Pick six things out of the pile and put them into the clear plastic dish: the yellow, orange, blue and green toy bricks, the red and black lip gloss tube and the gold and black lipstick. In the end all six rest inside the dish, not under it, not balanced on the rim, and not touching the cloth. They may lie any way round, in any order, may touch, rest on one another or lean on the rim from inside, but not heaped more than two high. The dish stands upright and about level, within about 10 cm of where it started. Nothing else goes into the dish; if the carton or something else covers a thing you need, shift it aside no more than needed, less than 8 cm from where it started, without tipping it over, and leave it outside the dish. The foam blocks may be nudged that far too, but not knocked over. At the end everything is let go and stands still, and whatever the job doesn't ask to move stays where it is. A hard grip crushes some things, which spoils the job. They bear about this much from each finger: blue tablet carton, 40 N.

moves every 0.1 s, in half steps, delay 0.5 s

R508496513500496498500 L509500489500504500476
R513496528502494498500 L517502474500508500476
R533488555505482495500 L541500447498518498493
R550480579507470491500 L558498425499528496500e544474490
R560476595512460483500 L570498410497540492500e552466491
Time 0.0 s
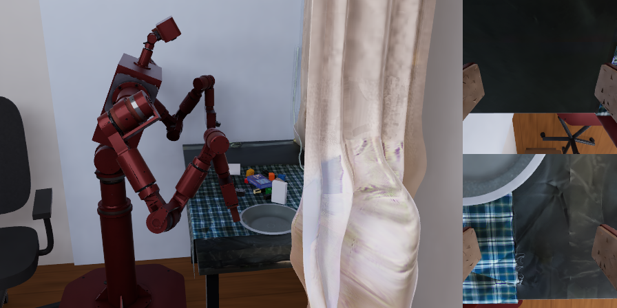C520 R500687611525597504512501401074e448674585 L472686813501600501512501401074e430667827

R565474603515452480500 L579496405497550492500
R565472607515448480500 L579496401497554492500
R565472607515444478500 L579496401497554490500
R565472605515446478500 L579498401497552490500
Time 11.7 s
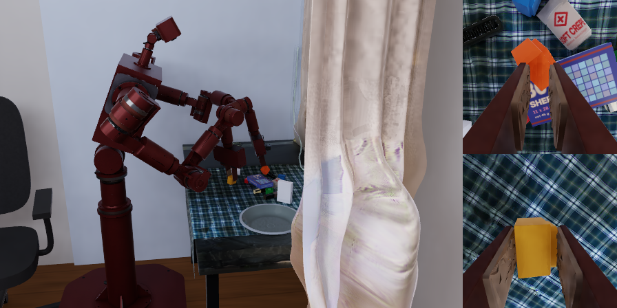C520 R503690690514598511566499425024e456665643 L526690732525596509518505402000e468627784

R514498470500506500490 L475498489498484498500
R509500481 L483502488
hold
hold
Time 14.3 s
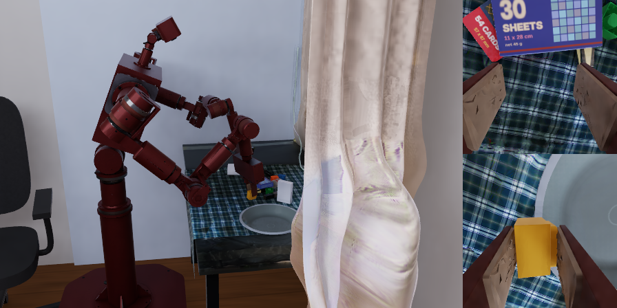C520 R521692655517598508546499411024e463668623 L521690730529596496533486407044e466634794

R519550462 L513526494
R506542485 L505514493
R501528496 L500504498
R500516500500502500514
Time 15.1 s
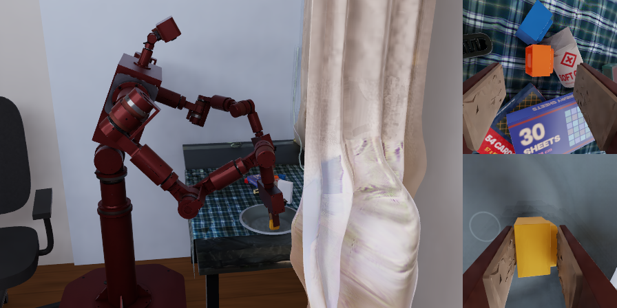C520 R536705626518598504526500404024e463669610 L542696741534591475525466409044e465637807

hold
R498484504 L502498500502510496506
R497470508 L504498502507518495506
R495466542500496498500 L506496503515536494500
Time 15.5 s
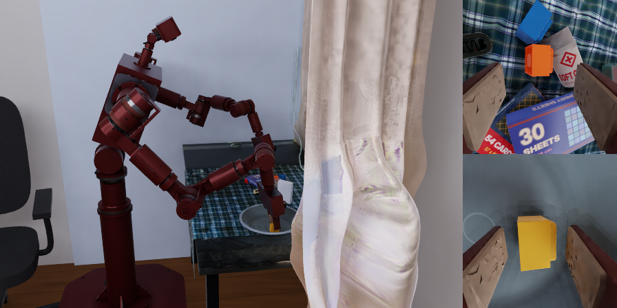C520 R536706625518598505526500403038e462670611 L542696741534591475525466409044e465637807

R491464571503494494500 L506494503521552491500
R487472601505488491494 L507492505522558489500
R486480621506484487494 L506492503524562487500
R488482627506484485500 L508492503526562487500
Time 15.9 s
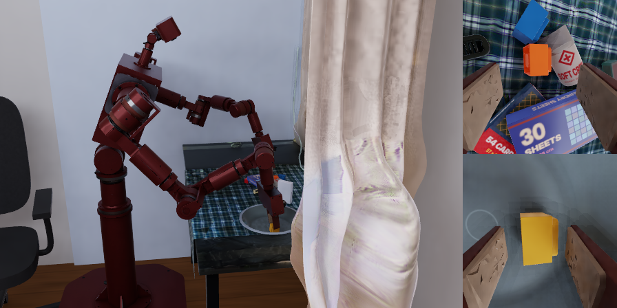C520 R535703626517598505526500403037e462670613 L541697741533591475517468407050e465636807

R486484627506482485500 L506494503526564487500
R486482627506482485500e471498565 L506496503524564487500
R485482629508482485500e474494563 L506496503524564487500
R486486621508484487500 L506496503526564487500
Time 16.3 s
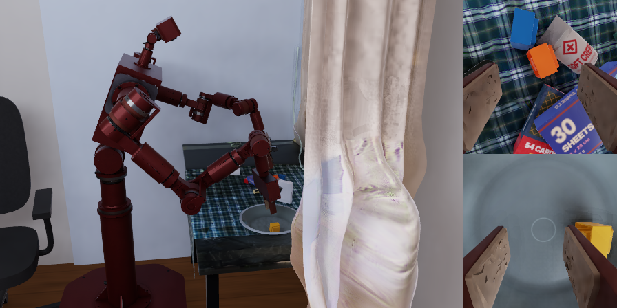C520 R533696647524597509534501406033e461669622 L543695742531592477471486405050e467632806

R489490614506486489500 L504496501526564487500
R501512583503492494500 L504496501526562487500
R509534556 L506496503526562487500e502496488
R511530528 L506496503524564487500e501498490
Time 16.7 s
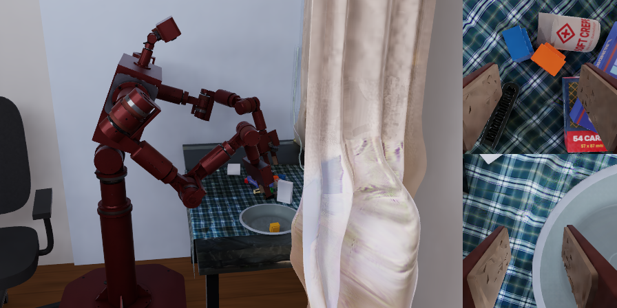C520 R531693671532593517545500411033e457669633 L544695743529593480432505427050e469627804

R509524509 L506498503524564489500
R506512503e509502489 L506498503524554489500
Re510502487 L506496501519546490500
L516508502511530493500
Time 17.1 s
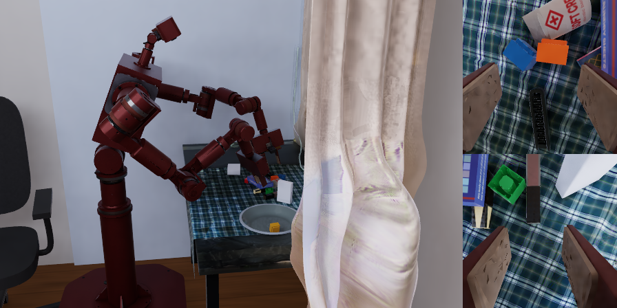C520 R529694692536590522552500415033e453667642 L545694744529594484407524472050e471624802

L526520503504512497500
L520526501
L512526498
L502514496
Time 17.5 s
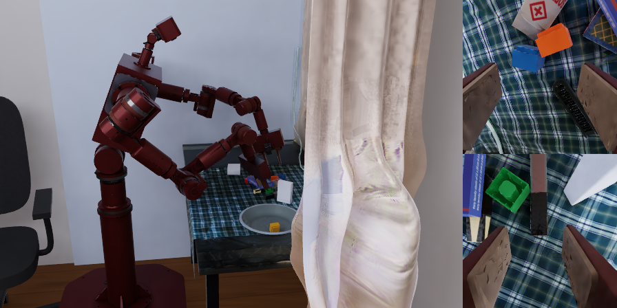C520 R531698695537590523552500414033e453667642 L546694744531594487408533520050e471623800

L498502498
hold
hold
hold
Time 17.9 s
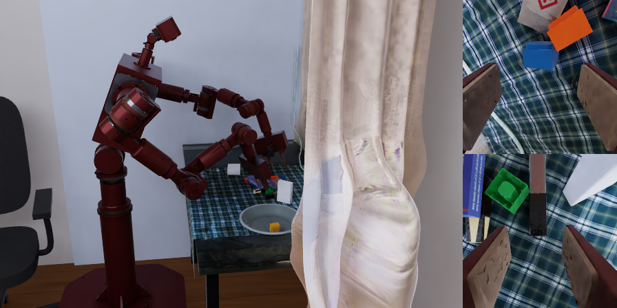C520 R531698695537590523552500414033e454667642 L551697745533594488412535531050e471623796

R506518501 L508514501
R514536504498502500500 L514528504
R517546506 L514538500
R519548511 L513542496
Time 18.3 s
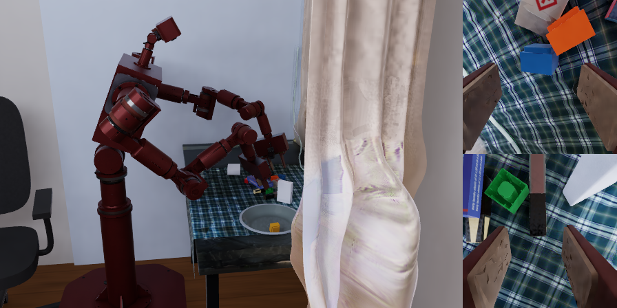C520 R531698695537590522552500414033e454667641 L551698744533594488412535531050e471624794

R513538508 L509532495
R509524505 L507522495
R506512503500500500468 L504512497500498500460
R502504502500500500468 L500506498500498500460
R502502500500500500484 L500502498500500500467
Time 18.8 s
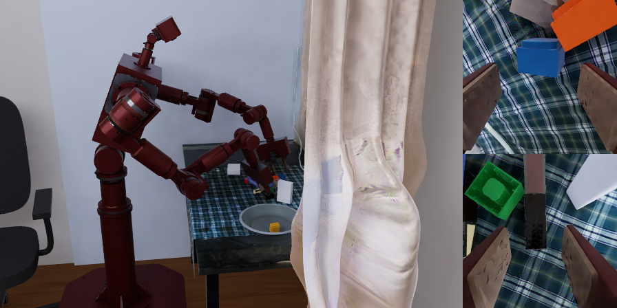C520 R535707696537591522551500414033e454667641 L555705745533594488412535531050e469626788

R500500500500500500484 L498500500500500502467
R500500500500500498484 L498500500500500500467
Le503496508
hold
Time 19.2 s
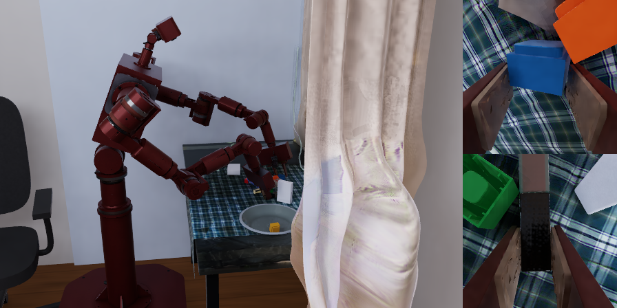C520 R536711697537591521551500414017e454667641 L555708745533594488412535531034e468627781

hold
hold
hold
hold
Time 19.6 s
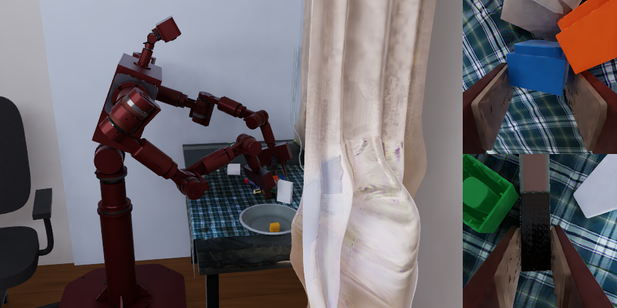C520 R536711697537590521551499414017e454667641 L555708743533594488412535531034e468627781

hold
hold
hold
R498484502 L504484501
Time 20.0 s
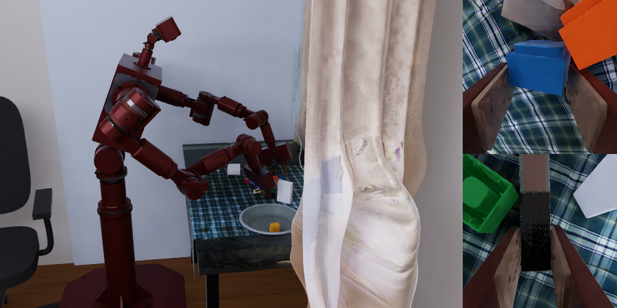C520 R536711697537590521551499414017e454667641 L555708744533594488412535531034e468627781

R496468501 L506468501
R490442503 L504444501
R487420504 L506422501
R464436501500504500490 L481434489500504500490
R440458496500506500490 L451452475
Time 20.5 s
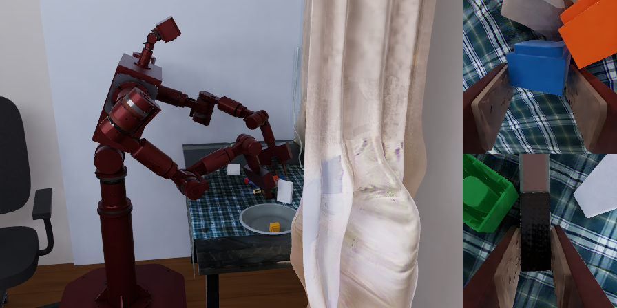C520 R536710697537590521551499414017e454667641 L555708744533594488412535531034e468626782

R420482478500510500490 L417476459500510500490
R405500457500516500490 L395492452500516500490
R439502424500522502490e461538455 L390496447500518500490
R479496398502528502490e492528440 L384500443500518500490
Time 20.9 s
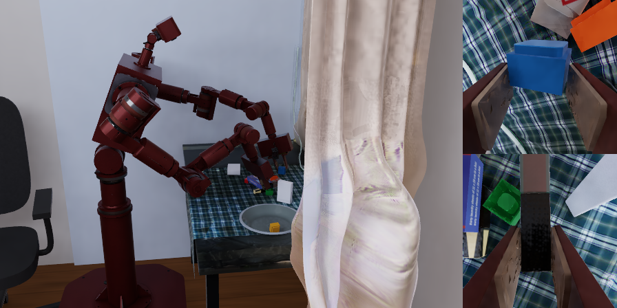C520 R532695697538590521549499413017e453667643 L554694742532594487412535532034e471621790

R505498380500524500490 L386500447500516500490
R517500371498516500490 L384500445500518500490
R521502370500508500490 L394506448500516500490
R521506370 L399510451500516500490
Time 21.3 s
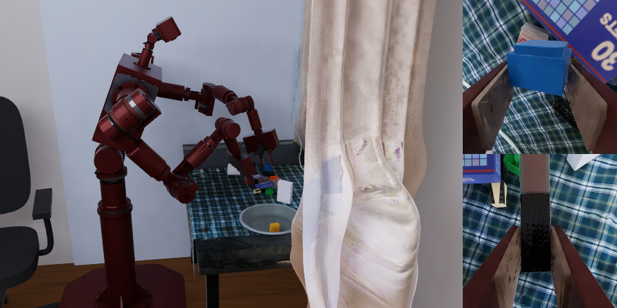C520 R515694688539591517539500408017e445672639 L533691732531594484415534540034e471621801

R523506372 L428536464500508500490
R520506376 L453562476e478554481
R515530401 L473564488e479550489
R511552429 L488556496
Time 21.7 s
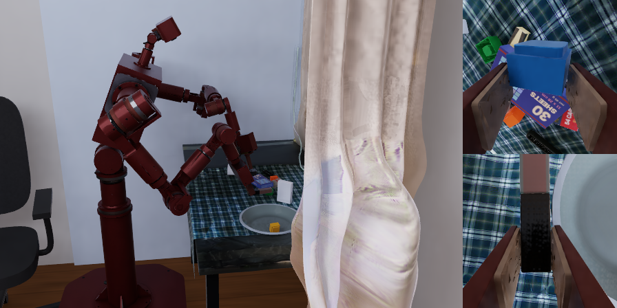C520 R518693661542590512527500404017e444677625 L509691720528594480420535549034e470626802

R505556460 L496540498
R500556486 L498526500
R501542496 L500514500500502500514
R498526498 L498504498500502500510
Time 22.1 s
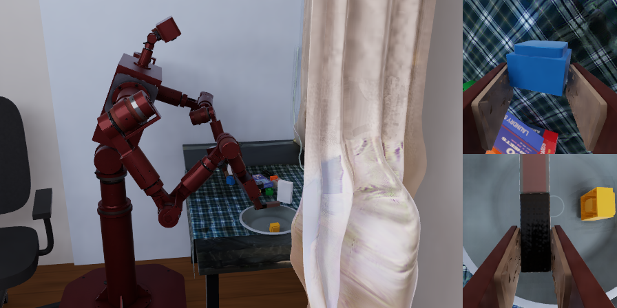C520 R522695637542590511526500403017e444679611 L497700714527594479422534552034e468632799

R498514500500500500514 L498500500
R500506500500500500514
hold
hold
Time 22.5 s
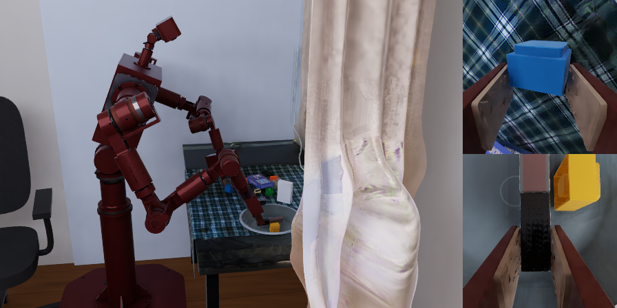C520 R523706630542590511526500403017e437681604 L497707714528594479422534552037e465637799

hold
hold
R496482499 L501484504
R492464499 L503466508
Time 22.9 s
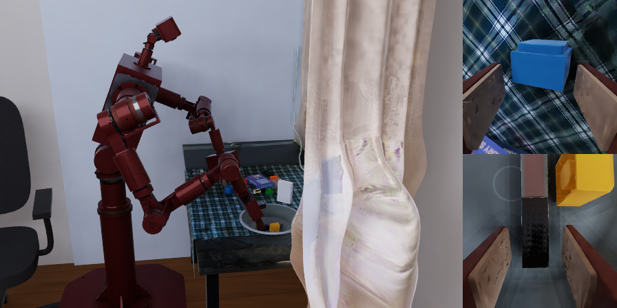C520 R523709630542590511526500403032e435681604 L497708714528594479422534553045e466636799

R485444508 L533460528495488505500
R479430520 L563458546489476511500
R474456561498490504519 L589466564480460518500
R467484599495478505519 L605474574473446523500
R462498620493472507500 L611476577470442526500
R461506630493468511500 L611474575470442528500
